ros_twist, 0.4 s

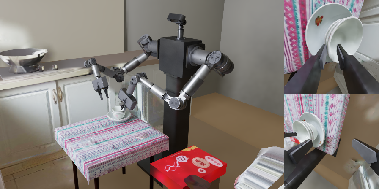R 478 -319 132, -8 42 -90, 15 -89 -43, 79. L 434 -104 95, 7 -45 -89, 16 -87 46, 19. Camera 1328 1484 878, -52 -78 -34, -83 56 0

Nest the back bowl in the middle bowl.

right_twist: {linear: {x: 0.000, y: 0.000, z: 0.000}, angular: {x: 0.00, y: 0.00, z: 0.00}}
right_gripper: {position: 0.080}
left_twist: {linear: {x: -0.019, y: 0.074, z: 0.149}, angular: {x: 0.01, y: 0.01, z: -0.01}}
left_gripper: {position: 0.053}
